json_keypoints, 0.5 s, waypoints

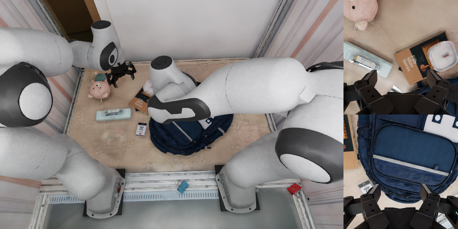R 266 2 187, 0 -1 -100, -59 -80 1, 68. L 455 216 193, 0 -1 -100, 51 -86 1, 85. Camera -163 -24 951, 48 1 -88, -3 -100 -2
{"right": {"points": [266.1, 3.3, 307.2, 292.1, 37.3, 186.8, 240.0, -33.3, 187.5]}, "left": {"points": [455.0, 217.8, 313.5, 481.6, 171.4, 194.0, 427.7, 261.3, 193.0]}}

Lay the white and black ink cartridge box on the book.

{"right": {"points": [260.0, 89.6, 260.7, 276.2, 129.9, 140.5, 243.6, 48.2, 140.9]}, "left": {"points": [427.9, 320.7, 335.7, 442.5, 270.4, 215.6, 414.0, 371.4, 215.7]}}
